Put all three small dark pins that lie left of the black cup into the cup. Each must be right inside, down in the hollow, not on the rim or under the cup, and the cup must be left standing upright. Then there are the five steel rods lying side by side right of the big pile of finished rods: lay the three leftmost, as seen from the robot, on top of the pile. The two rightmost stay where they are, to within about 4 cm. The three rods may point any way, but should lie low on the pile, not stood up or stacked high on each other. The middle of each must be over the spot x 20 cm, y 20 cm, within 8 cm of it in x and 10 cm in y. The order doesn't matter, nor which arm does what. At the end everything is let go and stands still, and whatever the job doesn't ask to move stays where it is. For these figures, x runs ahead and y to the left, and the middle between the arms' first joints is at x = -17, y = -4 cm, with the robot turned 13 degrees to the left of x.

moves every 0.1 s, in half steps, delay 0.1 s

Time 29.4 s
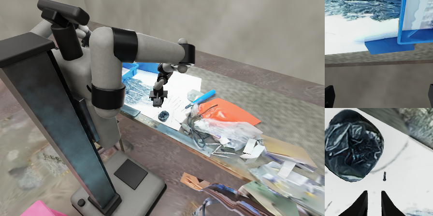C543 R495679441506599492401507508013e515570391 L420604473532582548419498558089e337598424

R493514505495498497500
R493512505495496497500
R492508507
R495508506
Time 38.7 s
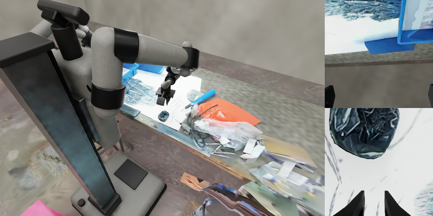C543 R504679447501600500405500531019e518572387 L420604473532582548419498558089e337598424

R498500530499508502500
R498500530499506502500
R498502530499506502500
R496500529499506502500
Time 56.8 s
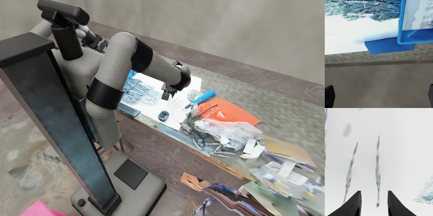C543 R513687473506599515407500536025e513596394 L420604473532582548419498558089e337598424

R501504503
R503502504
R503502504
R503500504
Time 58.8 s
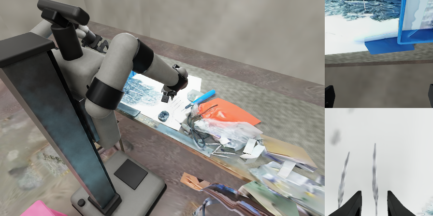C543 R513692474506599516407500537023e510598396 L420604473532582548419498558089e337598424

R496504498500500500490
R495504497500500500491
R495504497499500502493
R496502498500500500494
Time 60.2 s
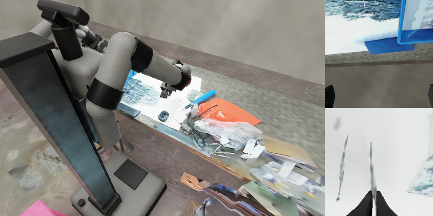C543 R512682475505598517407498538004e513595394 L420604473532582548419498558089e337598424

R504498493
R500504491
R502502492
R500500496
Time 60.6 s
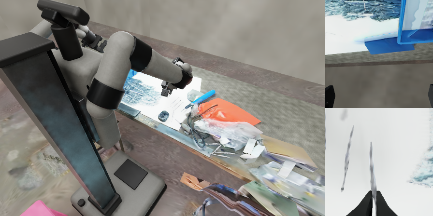C543 R512681475505598517407499537004e514593394 L420604473532582548419498558089e337598424

hold
hold
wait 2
R489500503501502498500
R478500507500504500500
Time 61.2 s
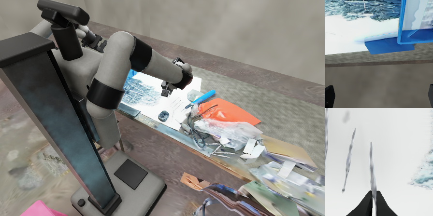C543 R513681474507599516407500537004e514593393 L420604473532582548419498558089e337598424

R469498513502506501500
R469498513502506501500
R461498514
R466498514502504501500
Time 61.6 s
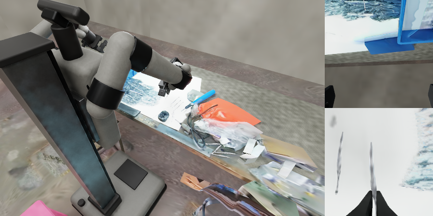C543 R508681475508599515408501540004e514594393 L420604473532582548419498558089e337598424

R466498514
R463498515501504503500
R463498515
R463498515502504501500
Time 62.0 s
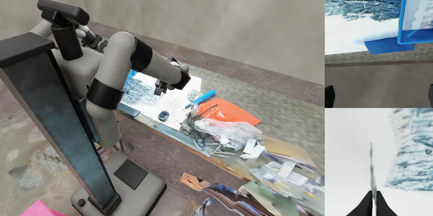C543 R503680477508599515409501541004e513595394 L420604473532582548419498558089e337598424

R471498512
R469498511
R471498512501504503500
R464498513
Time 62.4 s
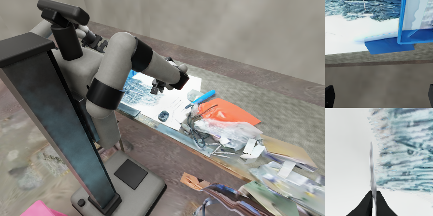C543 R498680479509598515410502543004e512596396 L420604473532582548419498558089e337598424

R461498514
R461498514502504501500
R461498514
R462498512
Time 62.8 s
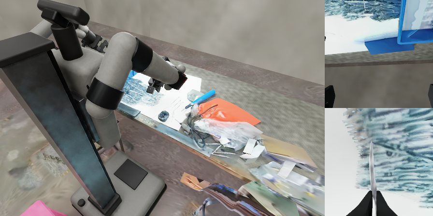C543 R492680481509598515410501544004e510597397 L420604473532582548419498558089e337598424

R467498512501504503500
R466496514
R464498513
R461498514
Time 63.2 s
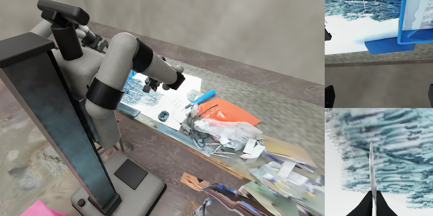C543 R487680482509598515411501546004e508598398 L420604473532582548419498558089e337598424

R464498513502504501500
R465498511
R465498511
R462498512501504503500
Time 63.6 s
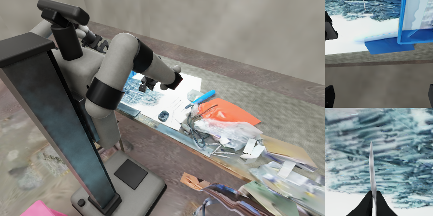C543 R481679484510598515412501547004e506599400 L420604473532582548419498558089e337598424

R464498513
R468500510
R467498512499504502500
R468500510
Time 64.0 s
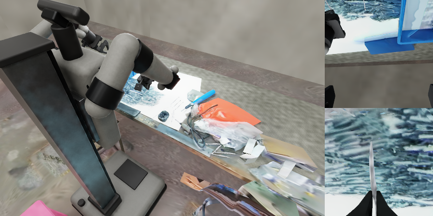C543 R475679486509598516412501548004e503600402 L420604473532582548419498558089e337598424

R468500510
R468500510502504501500
R468500510502506501500
R468500510e482498513
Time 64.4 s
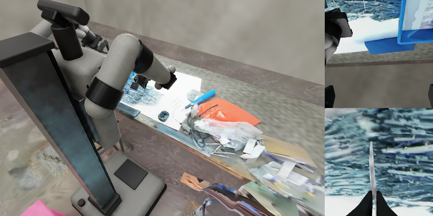C543 R469678488509598515413500550004e500601404 L420604473532582548419498558089e337598424

R468500510e481496515
R469502511499504502500
R472502515499506502500
R470504514500506500500
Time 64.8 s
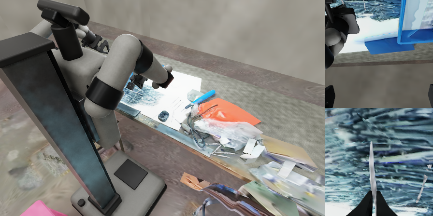C543 R463679489509598515414500551004e497602406 L420604473532582548419498558089e337598424

R469504513502506501500
R469506511502506501500
R478508509
R483516507
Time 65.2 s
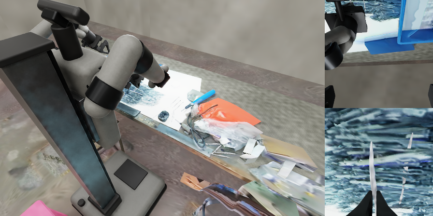C543 R457680491509598515415499553004e493603408 L420604473532582548419498558089e337598424

R486524506
R484528505
R486518506
R490510506
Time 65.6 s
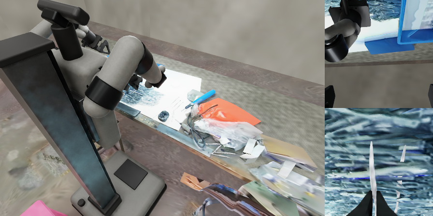C543 R455684491510598514415501553004e490604410 L420604473532582548419498558089e337598424

R497510505
R498510504500502500514
R498504504500502500507
R495500504
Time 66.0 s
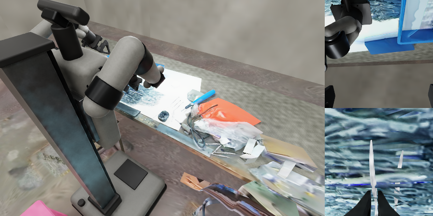C543 R454685492510598514416501553010e489605410 L420604473532582548419498558089e337598424

hold
hold
hold
hold
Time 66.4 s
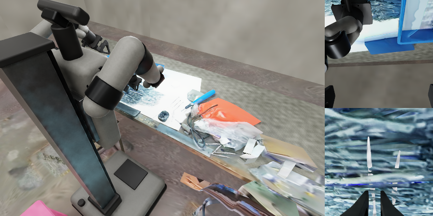C543 R454685492510598514415501553011e488604410 L420604473532582548419498558089e337598424

R502482501
R504464500
R515466497
R530478495500502500500
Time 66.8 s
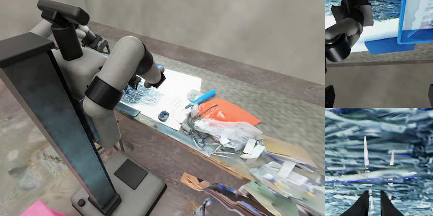C543 R453682492509599515415499553011e490604410 L420604473532582548419498558089e337598424

R537490490
R534490490497504501500
R533486492
R525486495
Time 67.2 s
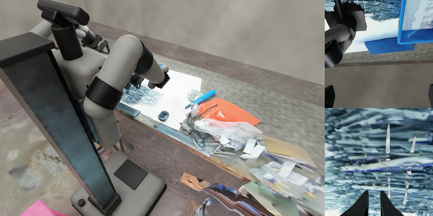C543 R459680490509599514417500555011e494603408 L420604473532582548419498558089e337598424

R526492493498500499515
R527496491497500501515
R531496491499500502510
R534496490
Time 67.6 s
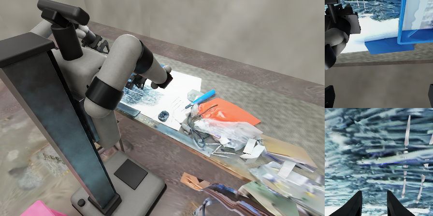C543 R464680489509599513417500556025e497602406 L420604473532582548419498558089e337598424

R531496491
R529496492499500502500
R529496492
R523494494
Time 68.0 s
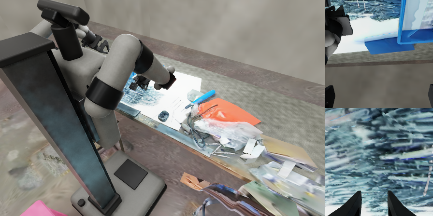C543 R470680487509599512417501556025e500602404 L420604473532582548419498558089e337598424

R523494494
R526494493499502502500
R529494492
R531496491
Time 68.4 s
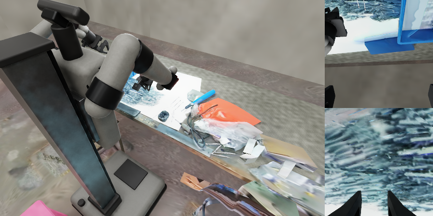C543 R475680485509599511418501557025e503601402 L420604473532582548419498558089e337598424

R529496492
R529494492
R529494492
R522494496499500502500
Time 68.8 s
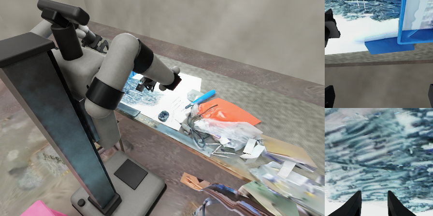C543 R480681483509599511418501557025e505600400 L420604473532582548419498558089e337598424

R523494494e510484498
R526494493
R536496491500502500500
R536502487
